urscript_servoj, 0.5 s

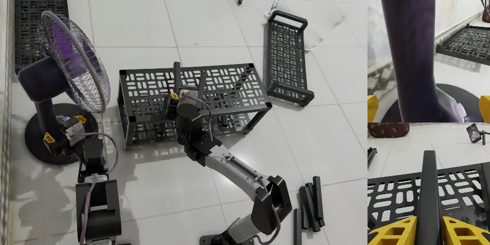R joints 34 91 69 5 36 13, 448 -35 275, 97 -5 -25, -6 -100 -4, 22. L joints 4 92 28 58 -33 -4, 395 342 160, 79 61 -9, 61 -79 0, 93. Camera -112 217 1093, 47 -26 -84, -13 -96 23
servoj([0.5868, 1.5922, 1.2000, 0.0841, 0.6286, 0.2194]) # right
rq_move(196) # right
servoj([0.0680, 1.6136, 0.4854, 1.0155, -0.5833, -0.0713]) # left
rq_move(1) # left

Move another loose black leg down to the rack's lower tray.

servoj([0.6233, 1.5080, 1.1453, 0.0862, 0.6989, 0.2260]) # right
rq_move(255) # right
